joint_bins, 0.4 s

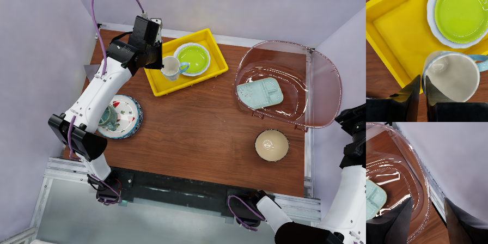R joints -36 79 66 -14 -4 1, 351 -542 235, 75 -47 -46, -54 -84 -4, 44. L joints -19 118 116 -51 -6 -19, 488 144 181, 60 -10 -80, -1 -99 12, 6. Camera 134 -12 794, 20 5 -98, 15 -99 -2

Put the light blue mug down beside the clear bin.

128 128 128 128 128 128 129 128 129 131 125 128 128 0
